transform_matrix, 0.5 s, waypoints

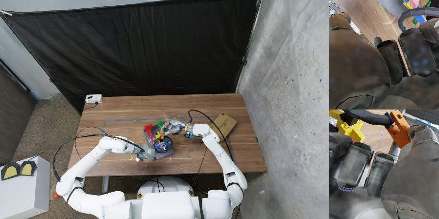R 474 10 296, -43 83 -36, -84 -22 50, 19, tips -39 -150 230, -38 -178 232, -13 -144 130, 6 -146 130, 25 -150 123. L 327 114 238, 22 18 -96, 19 -97 -14, 50, tips -40 134 237, -40 193 237, -12 143 138, 9 144 134, 28 149 125. Camera -86 2 1391, 56 -1 -83, -4 -100 -2
right matrix: -0.335 -0.839 -0.429 0.474 -0.516 -0.218 0.828 0.010 -0.788 0.499 -0.360 0.296; gripper: 0.019; thumb: -0.039 -0.150 0.230; index: -0.038 -0.178 0.232; middle: -0.013 -0.144 0.130; ring: 0.006 -0.146 0.130; little: 0.025 -0.150 0.123
left matrix: 0.957 0.187 0.223 0.327 0.149 -0.973 0.177 0.114 0.250 -0.136 -0.959 0.238; gripper: 0.050; thumb: -0.040 0.134 0.237; index: -0.040 0.193 0.237; middle: -0.012 0.143 0.138; ring: 0.009 0.144 0.134; little: 0.028 0.149 0.125

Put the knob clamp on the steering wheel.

right matrix: -0.327 -0.844 -0.425 0.466 -0.512 -0.220 0.830 0.010 -0.794 0.489 -0.360 0.284; gripper: 0.000
left matrix: 0.956 0.190 0.222 0.327 0.152 -0.972 0.177 0.113 0.249 -0.136 -0.959 0.237
